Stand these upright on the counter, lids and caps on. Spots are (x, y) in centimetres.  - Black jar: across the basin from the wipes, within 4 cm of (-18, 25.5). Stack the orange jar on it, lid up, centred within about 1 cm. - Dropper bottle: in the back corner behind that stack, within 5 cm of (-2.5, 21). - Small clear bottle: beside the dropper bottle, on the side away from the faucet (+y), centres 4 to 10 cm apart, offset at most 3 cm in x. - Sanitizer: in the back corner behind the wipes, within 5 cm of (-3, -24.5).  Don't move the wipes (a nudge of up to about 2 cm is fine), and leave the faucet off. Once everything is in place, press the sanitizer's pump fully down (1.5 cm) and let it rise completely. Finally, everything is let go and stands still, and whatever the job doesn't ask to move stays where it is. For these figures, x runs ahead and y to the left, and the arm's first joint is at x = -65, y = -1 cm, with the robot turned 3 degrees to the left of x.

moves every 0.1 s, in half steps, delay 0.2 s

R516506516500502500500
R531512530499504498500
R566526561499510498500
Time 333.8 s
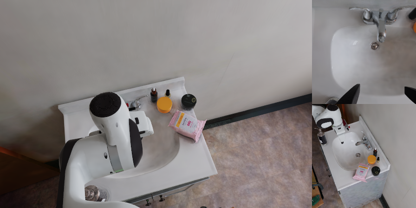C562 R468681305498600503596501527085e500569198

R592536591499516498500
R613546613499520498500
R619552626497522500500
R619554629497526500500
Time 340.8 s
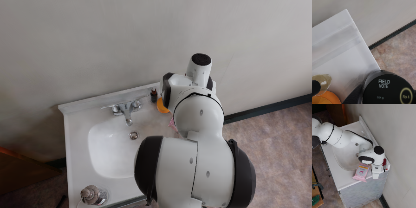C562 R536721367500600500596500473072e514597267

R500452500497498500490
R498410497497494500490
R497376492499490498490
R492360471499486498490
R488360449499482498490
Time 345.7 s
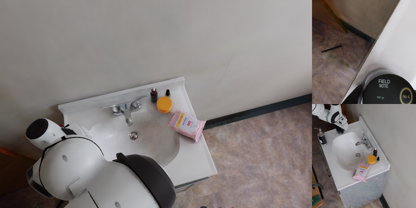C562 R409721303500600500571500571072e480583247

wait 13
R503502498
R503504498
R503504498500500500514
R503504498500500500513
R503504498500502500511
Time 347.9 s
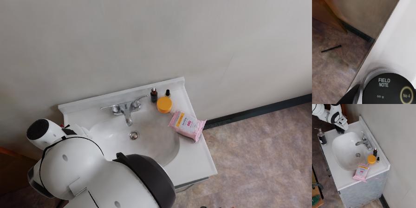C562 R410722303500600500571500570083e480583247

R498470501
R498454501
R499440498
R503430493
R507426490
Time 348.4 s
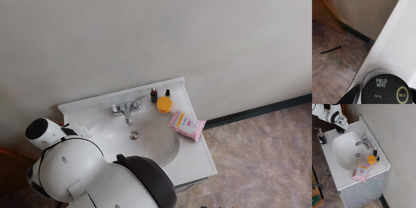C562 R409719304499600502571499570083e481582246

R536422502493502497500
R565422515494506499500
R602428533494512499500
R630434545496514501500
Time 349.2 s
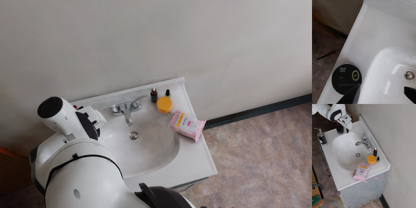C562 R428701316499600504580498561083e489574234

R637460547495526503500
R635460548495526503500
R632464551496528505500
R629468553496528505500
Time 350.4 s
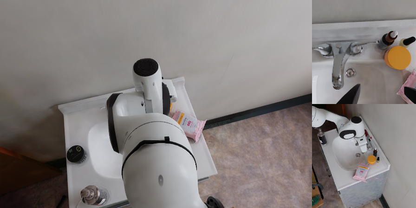C562 R492694346501600509598498517083e502575237

R553576598499510506500
R536564582498506504500
R516540557
R502522540
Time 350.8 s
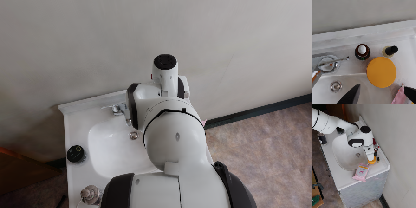C562 R505704359501600509600498508083e505582251

R494510526
R493504517
R494504512
R493506510
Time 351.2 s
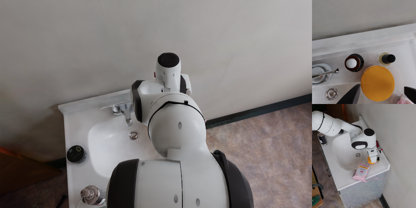C562 R507708364501600509600499507083e506585256

R493508507
R493508505
R494506502
R494502499
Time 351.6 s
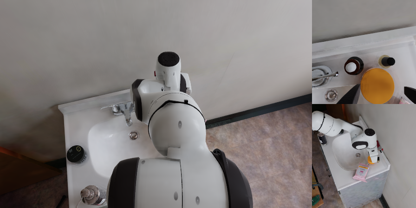C562 R507708365501600510600499507083e506586256

R496498498
R498496497
R500496497
R502498496
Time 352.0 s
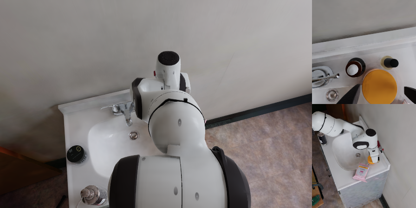C562 R506709365500600508600500508083e506587258

R502498496
R502498496
R502498496
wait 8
R499516496
R497532495
R498548497
R498560504
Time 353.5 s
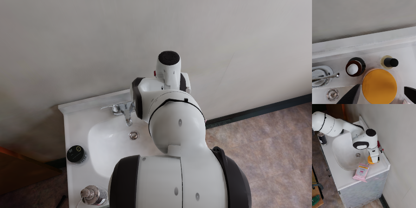C562 R506709365499600508600500508083e506587258

R499558513
R500554517
R501542519507500500500
R501532519507500500500
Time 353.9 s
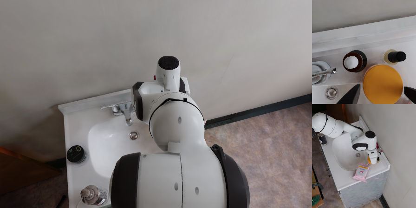C562 R506715362499600506600501508083e506588259

R501522519506500498500
R501516519
R501514519506500498500
R501514519506500498500
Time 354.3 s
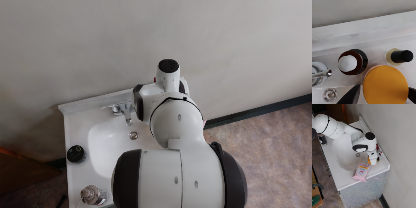C562 R506718363499600506600501508083e507590261

R501514519506500498500
R501514519506500498500
R500512514
R503510510
R503506508
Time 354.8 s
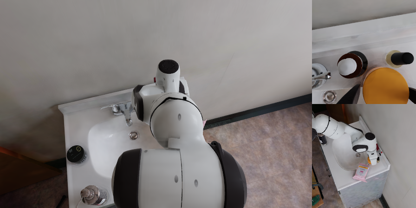C562 R506718364499600508600501508083e507590261

R502500506
R502498506
R502496503
hold
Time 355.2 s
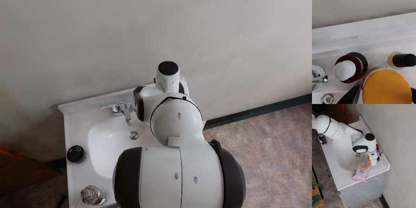C562 R506720364499600509600501508083e507591262

hold
hold
hold
hold
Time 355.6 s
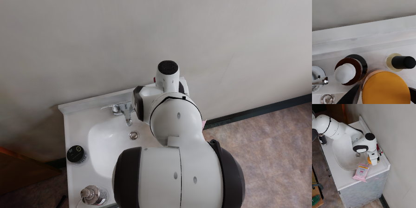C562 R506719365499600509600500509083e506591262

hold
R499500498498500501460
R499500498498500501460
R499500498498500501460
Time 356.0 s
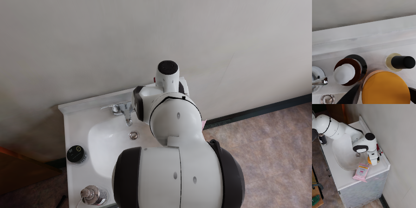C562 R506719365500600509600500508078e506591262

R499500498498500501460
R499500498498500501460
R497484492
R492468486
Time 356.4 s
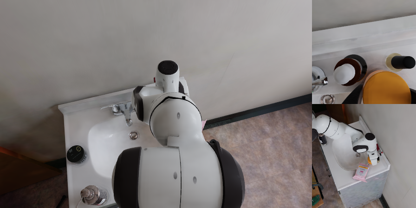C562 R506719365500600509600500508072e506591262

R485446476498498501490
R478424469500496500490
R464404457501492502490
R454394442501488502490
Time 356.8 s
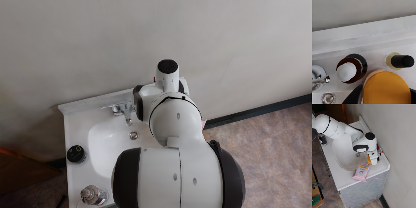C562 R506717365500600508600500508072e506590261

R431390424501482502490
R413388410501476502490
R390398397501470502490
R374410389501466502490
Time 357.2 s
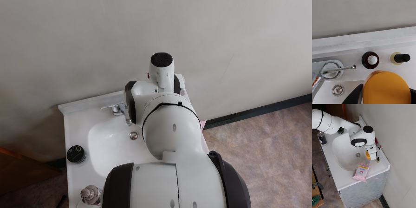C562 R499705361499600508599500513072e504583253

R366434384501462502490
R362452382501462502490
R365474383500460503490
R367486386500460503490
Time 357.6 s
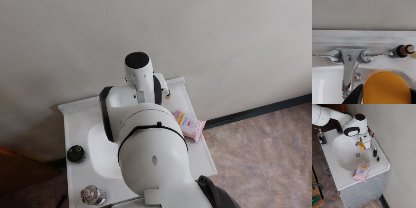C562 R479693349498600508596499528072e500576241

R369496389500460503490
R370500394501460502490
R368504398502460503490
R367504400505460504490
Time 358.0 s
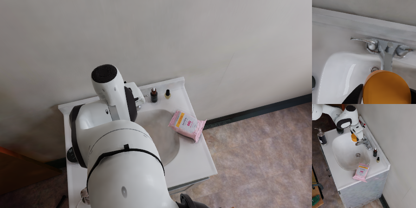C562 R457692335497600506589500546072e496573233

R365506404505460504490
R365508407506462505490
R367514410506466505490
R368520415506470505490
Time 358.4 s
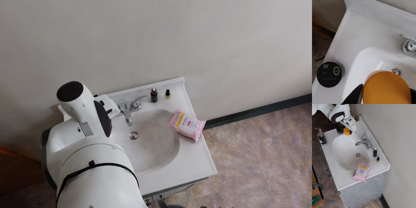C562 R435694320496600504578501562072e492573230

R388532430505476504490
R407542446507482503490
R439546470505488504490
R465544488505494504490
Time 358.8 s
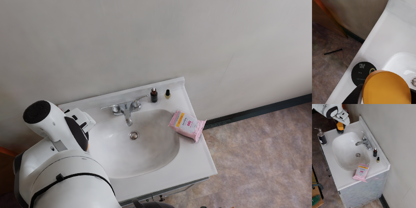C562 R416697306495600503568501573072e488573230

R481536501503496505490
R489526505505498504490
R490518507505500504490
R493514507505500504490
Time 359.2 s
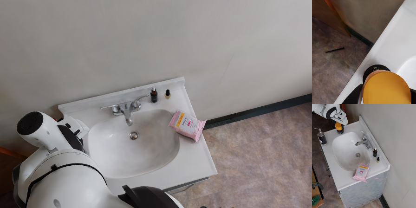C562 R411704303495600503565501576072e486575234

R493512507505500504490
R493512507505500504490
R494508509505500504490
R494504509506500505490
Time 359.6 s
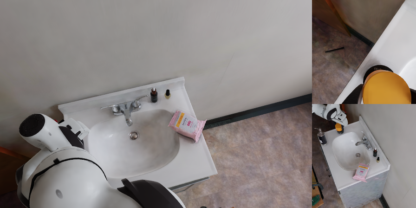C562 R411707303495600503565501576072e485576236

R493500507506500505490
R493498507505500504490
R495498506505498504490
R495498506505498504490
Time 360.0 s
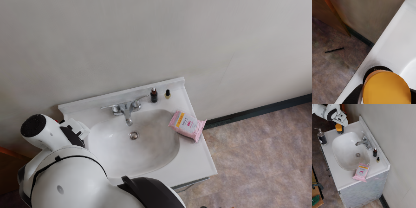C562 R411708303495600503565501576072e485577237

R495498503
hold
hold
R503500498
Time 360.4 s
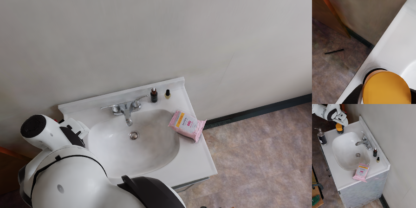C562 R410708304494600505565500576072e485577237

R505500497
R503500498
R503498498
R502496499
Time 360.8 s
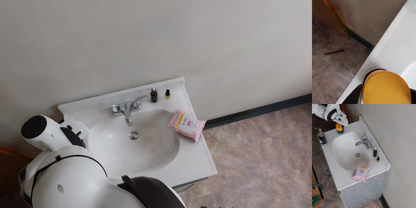C562 R410708304493600505565500576072e485577237

R502496499
R502496499
R502496499
R502498499
R502498499
R502498499
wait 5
R498502501
R496504501
R496504501500500500514
R496504501500500500513
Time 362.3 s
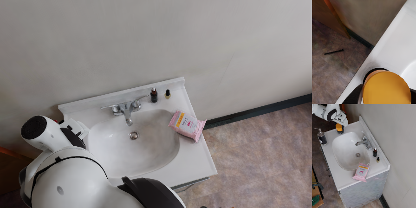C562 R410708304493600506565500576072e485576237

R496504501500502500511
R497504502
R497504502
R497504502
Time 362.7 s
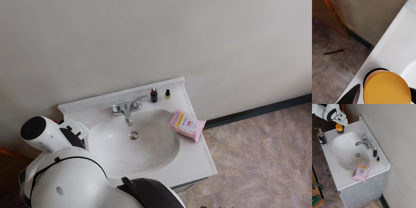C562 R410708304494600506565500576083e485576237

R497488502
R497474502
R497456502
R497442500
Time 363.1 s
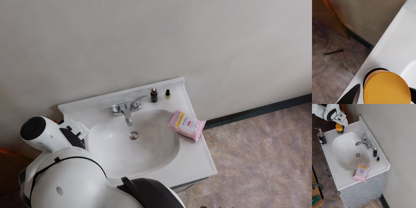C562 R410707304494600506565499576084e485576236

R520434503
R537432508496502501500
R582442525497504502500
R621454542497508502500
